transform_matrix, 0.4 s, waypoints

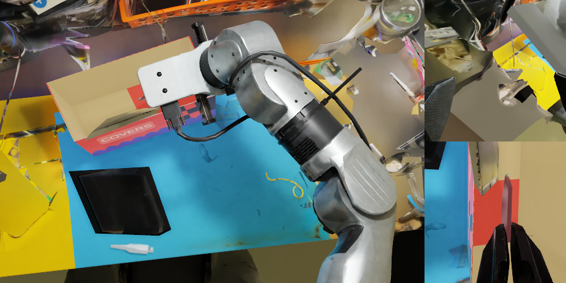R 339 -17 87, 1 41 -91, 93 33 17, 3. L 160 354 254, 70 -40 -59, -47 -88 4, 82. Camera 134 6 846, 17 -9 -98, 0 -100 9
right matrix: -0.373 0.928 0.015 0.339 0.848 0.334 0.412 -0.017 0.377 0.166 -0.911 0.087; gripper: 0.003
left matrix: 0.540 -0.466 0.701 0.160 -0.244 -0.884 -0.399 0.354 0.806 0.044 -0.591 0.254; gripper: 0.082

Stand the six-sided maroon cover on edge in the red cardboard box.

right matrix: -0.380 0.925 0.011 0.340 0.855 0.346 0.385 -0.019 0.353 0.156 -0.923 0.080; gripper: 0.000
left matrix: 0.539 -0.466 0.701 0.160 -0.245 -0.883 -0.399 0.354 0.806 0.043 -0.591 0.254
